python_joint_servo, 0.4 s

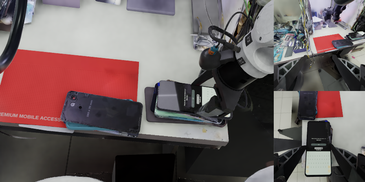R joints -6 -44 -21 -106 55 43 22, 371 -54 55, 7 35 -93, 98 -19 0, 75. L joints 123 -79 -153 -120 2 29 -83, 255 407 154, 74 -31 -59, -38 -92 1, 82. Camera -6 185 711, 51 -14 -85, -9 -99 12
right.servo_j([-0.106, -0.771, -0.375, -1.851, 0.965, 0.749, 0.376])
right.gripper.move(0.075)
left.servo_j([2.146, -1.385, -2.674, -2.092, 0.039, 0.506, -1.451])
left.gripper.move(0.082)

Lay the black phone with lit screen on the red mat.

right.servo_j([-0.065, -0.760, -0.375, -1.876, 0.993, 0.753, 0.380])
right.gripper.move(0.035)
